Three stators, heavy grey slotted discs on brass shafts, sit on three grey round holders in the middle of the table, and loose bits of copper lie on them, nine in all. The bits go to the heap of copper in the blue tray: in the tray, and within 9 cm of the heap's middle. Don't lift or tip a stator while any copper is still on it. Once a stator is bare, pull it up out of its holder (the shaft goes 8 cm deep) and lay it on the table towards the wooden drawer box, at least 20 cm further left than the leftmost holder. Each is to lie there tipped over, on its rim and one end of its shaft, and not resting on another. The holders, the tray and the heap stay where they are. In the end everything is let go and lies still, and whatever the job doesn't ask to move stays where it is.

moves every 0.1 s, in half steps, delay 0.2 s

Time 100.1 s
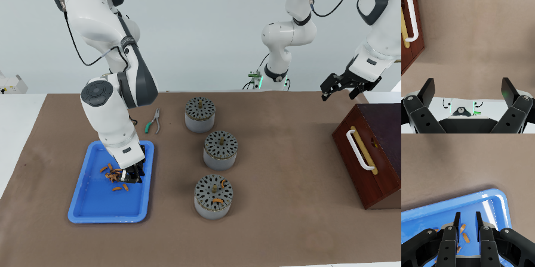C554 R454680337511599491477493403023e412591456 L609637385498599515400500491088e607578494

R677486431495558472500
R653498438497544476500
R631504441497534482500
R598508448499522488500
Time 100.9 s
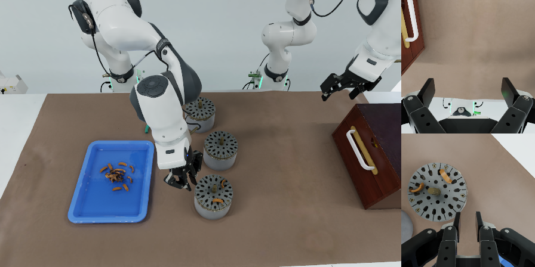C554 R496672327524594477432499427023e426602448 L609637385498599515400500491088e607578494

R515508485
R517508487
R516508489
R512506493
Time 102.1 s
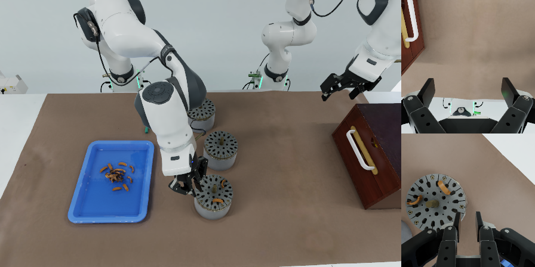C554 R499673323524594476431500428023e428606445 L609637385498599515400500491088e607578494

R498500504
R498500504
R498500504
R498500504
R498500504
R498500504
R498500504
R498500504
R498498504
R498498504
R498498502
hold
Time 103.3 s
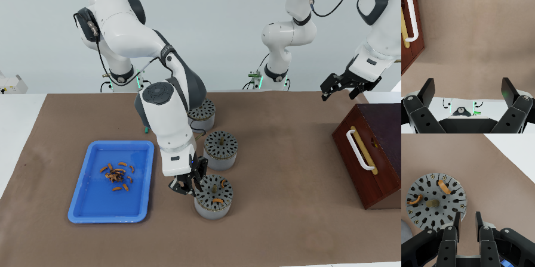C554 R499674323524594477431500428023e428606445 L609637385498599515400500491088e607578494

hold
hold
hold
hold
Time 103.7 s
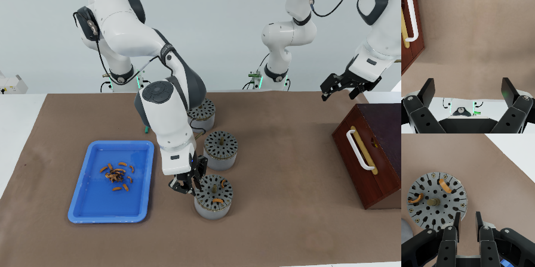C554 R499673324524594477431500427023e428606446 L609637385498599515400500491088e607578494

hold
R522502495500500500518
R544502494500500500518
R581508489500500500518
R613514483500502500506
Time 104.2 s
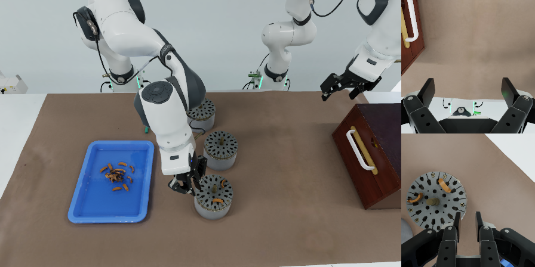C554 R499673324524594477431500427029e429606445 L609637385498599515400500491088e607578494

R613540477
R601566470
R561584467496506504500
R529588467496506506500
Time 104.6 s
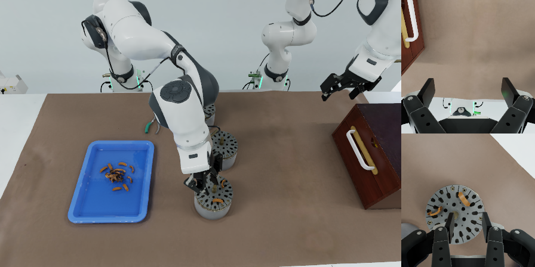C554 R513674326527594479433502426041e434612443 L609637385498599515400500491088e607578494

R511572470496506506500
R505554474494506504500
R505536478494506504500
R505528482494504504500
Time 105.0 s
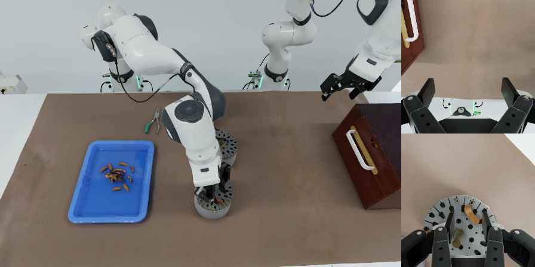C554 R518687324526594480433503426041e438621440 L609637385498599515400500491088e607578494

R503520484494504504500
R503516486494504506500
R503514488496504506500
R503512488496504506500
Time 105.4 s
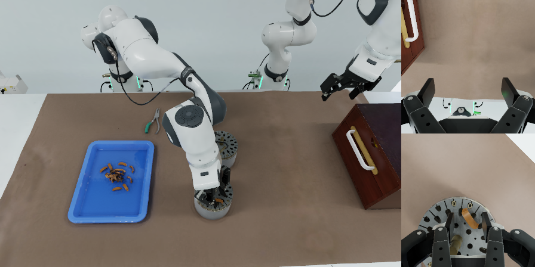C554 R518689323527594479432503426041e438623439 L609637385498599515400500491088e607578494

R503512488496504506500
R503512488496504506500
R505510488496504504500
R506506490
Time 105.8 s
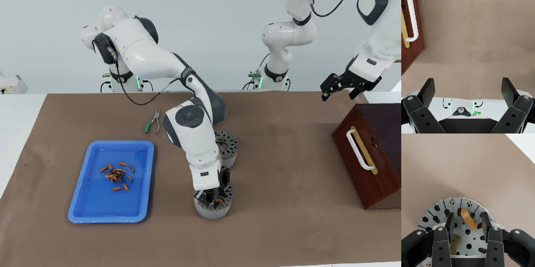C554 R518690323526594479432502426041e438623439 L609637385498599515400500491088e607578494

R506502490
R504500492
R500498496
hold
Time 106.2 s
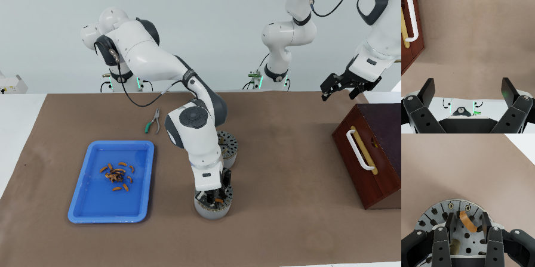C554 R518691322524594477431500427041e439625439 L609637385498599515400500491088e607578494

hold
R498498502500500500460
R498498502500500500460
R498498502500500500460
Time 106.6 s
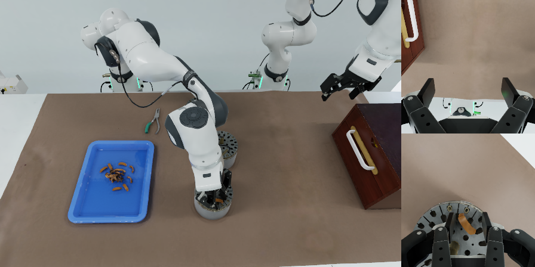C554 R518691321524594476431500428041e439625439 L609637385498599515400500491088e607578494

R498498504502500500475
R498498504502500500490
R498500504502500500490
R498500504502500500490
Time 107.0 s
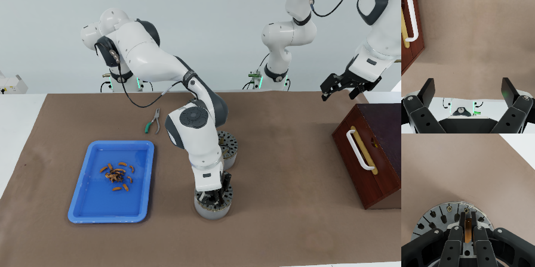C554 R518691321524594476431500428010e439625439 L609637385498599515400500491088e607578494

R498500504
R498500504
R498500504
R498500504
R498498504
R498498504
R498498504
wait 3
R502480500
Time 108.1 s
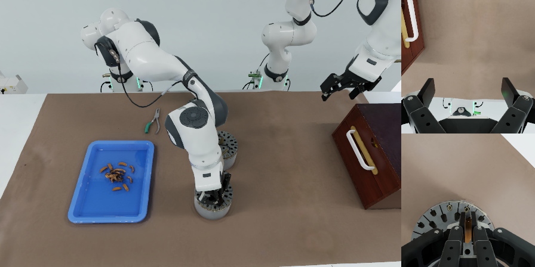C554 R518691321524594477431500428010e439625439 L609637385498599515400500491088e607578494

R502460500
R496422502
R488390501
R437400513502500502490
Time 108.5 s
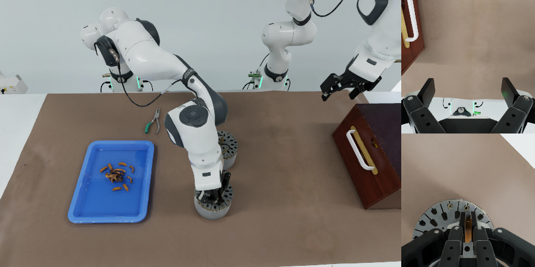C554 R518690322524594477431500428010e439625439 L609637385498599515400500491088e607578494

R389422523504500504490
R344466533508498506490
R320498548512496510490
R315522560514496511490
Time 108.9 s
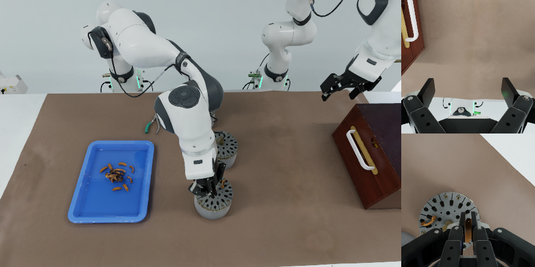C554 R509674321522595477430499429010e435616441 L609637385498599515400500491088e607578494

R321532565514496511490
R329542563514496511490
R331548559514496511490
R332552553514496511490
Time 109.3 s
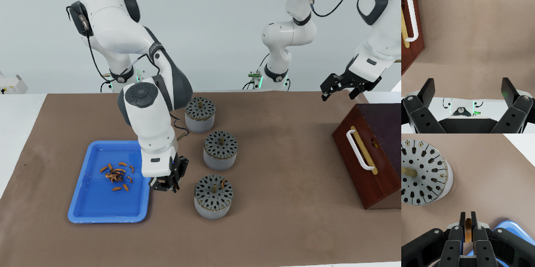C554 R483675326515597483430499429010e424603446 L609637385498599515400500491088e607578494

R332554549514496511490
R332552547512496508490
R332550547512496508490
R336548545510496508490
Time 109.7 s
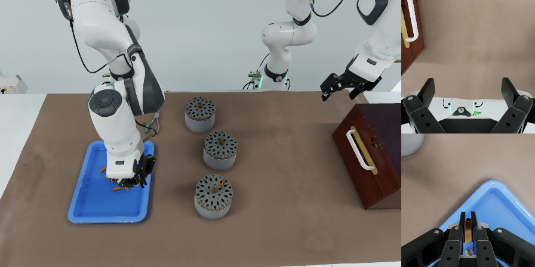C554 R453683334506600493430499429010e415595452 L609637385498599515400500491088e607578494

R340546543508496508490
R362554536504496506490
R383564529502494504490
R421576517498494504490
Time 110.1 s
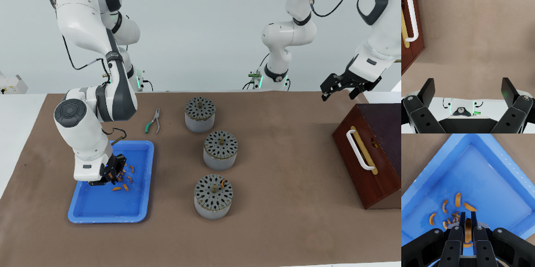C554 R431691339502600500430501429010e410592454 L609637385498599515400500491088e607578494

R454584508496494502490
R480578497494494502490
R492574490494494502490
R495560484494494502490
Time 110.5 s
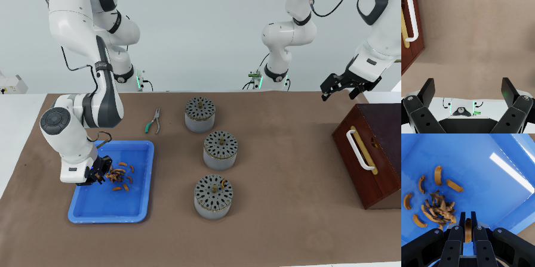C554 R415702345500600503429502429010e406592454 L609637385498599515400500491088e607578494

R495548480494494502490
R495530480494494502490
R495518480494494502491
R497510480494494502490
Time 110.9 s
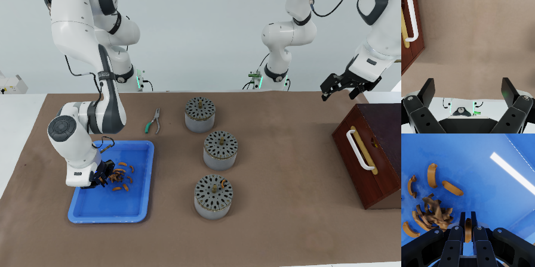C554 R415710346500600503429502429010e406593452 L609637385498599515400500491088e607578494

R497506480494494502490
R497506480494494502490
R497508484496496502490
R497508488
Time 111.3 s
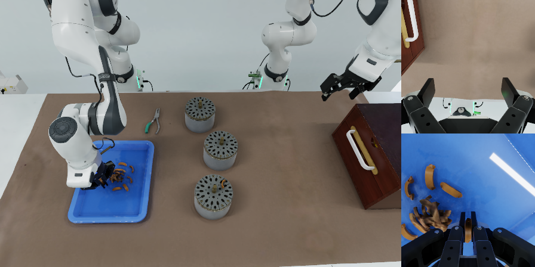C554 R415711345500600502430502429010e406594451 L609637385498599515400500491088e607578494

R498506492
R498502494
R498498494
R498496494
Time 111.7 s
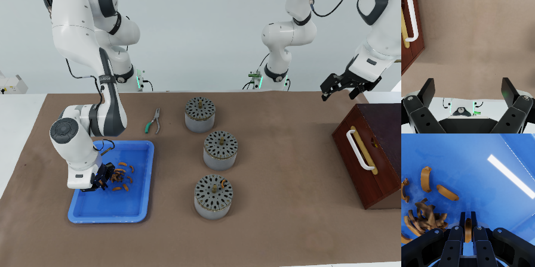C554 R415712344499600501431500427010e406594451 L609637385498599515400500491088e607578494

R500496496
hold
hold
hold
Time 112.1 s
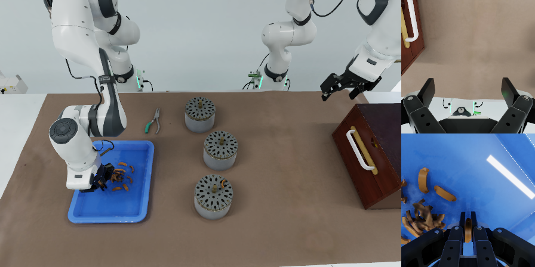C554 R414712343499600500431500427010e406595450 L609637385498599515400500491088e607578494

hold
hold
hold
hold
hold
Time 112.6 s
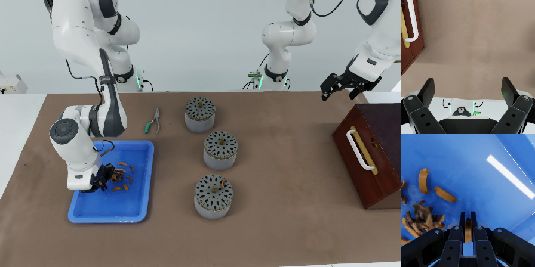C554 R415712343499600500431500427010e407595450 L609637385498599515400500491088e607578494

hold
R500500502500500498514
R500498502500500498513
R500480502500500498513
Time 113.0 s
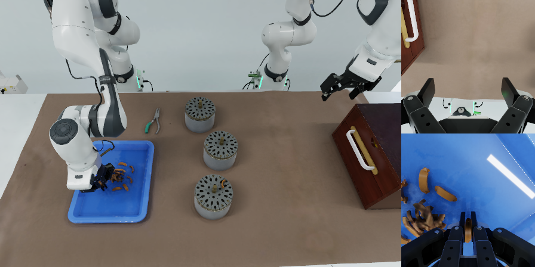C554 R415712343499600501431500427010e407595450 L609637385498599515400500491088e607578494

R500460500500500498505
R510420500498504498500
R522384503496508498500
R568368507488524495500
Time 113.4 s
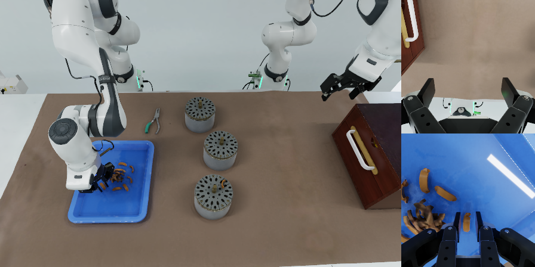C554 R415710342499600501431500427023e407594451 L609637385498599515400500491088e607578494

R614368509482540493500
R656386515476556491500
R675408517474566489500
R673426517470572489500
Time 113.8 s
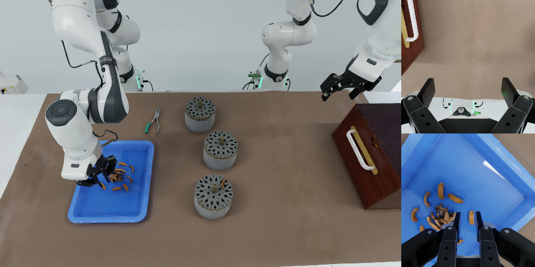C554 R424693340500600495423497436023e409590456 L609637385498599515400500491088e607578494

R664438513468574491500
R660446511466576489500
R660450509464576488500
R656458507468570489500
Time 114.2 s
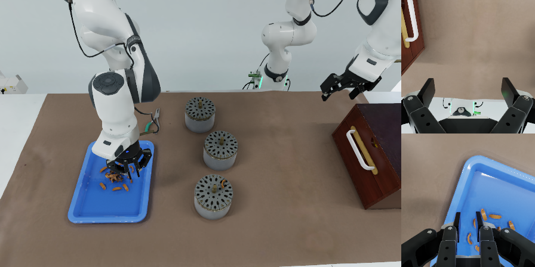C554 R452681340500598481405494469023e416587463 L609637385498599515400500491088e607578494

R652464502470564489500
R632472496476550491500
R613484485480540493500
R581496481488526495500
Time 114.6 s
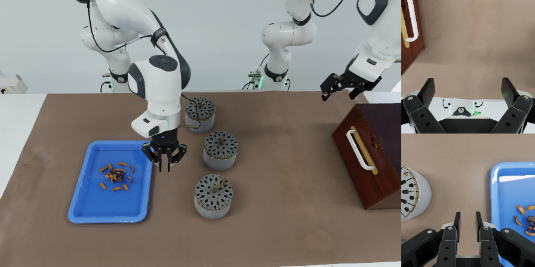C554 R474675342495595468400495501023e422586466 L609637385498599515400500491088e607578494

R557502478490518498500
R531502479494512498500
R515500485496508498500
R504498490498506500500
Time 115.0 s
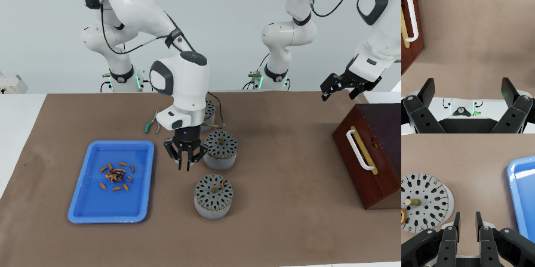C554 R490673342492592462402499517023e429590464 L609637385498599515400500491088e607578494

R502496494
R502496496
R504498496
R504500498
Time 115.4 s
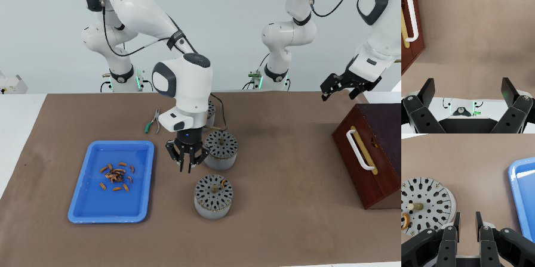C554 R491673341491592462402499519023e430591463 L609637385498599515400500491088e607578494

hold
hold
hold
hold
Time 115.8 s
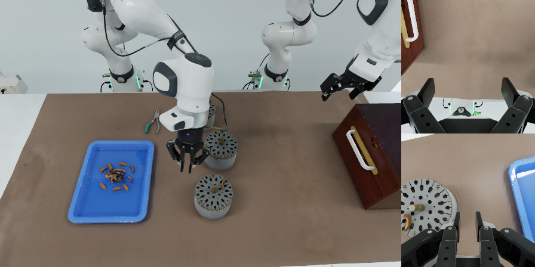C554 R491673340491592461402499521023e430591463 L609637385498599515400500491088e607578494

hold
hold
R520502497498500500511
R540502496500500500511
R580506491500500500510
